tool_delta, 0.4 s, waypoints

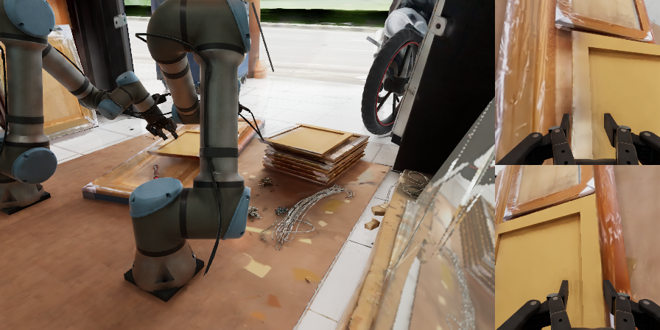R -116 473 1307, -17 85 49, 90 33 -27, 50. L -334 476 1367, 42 86 30, 89 -33 -30, 50. Camera 575, 0 41 91, 100 0 0

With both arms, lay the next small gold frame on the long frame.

R487494521502499499499 L490490514499500500499
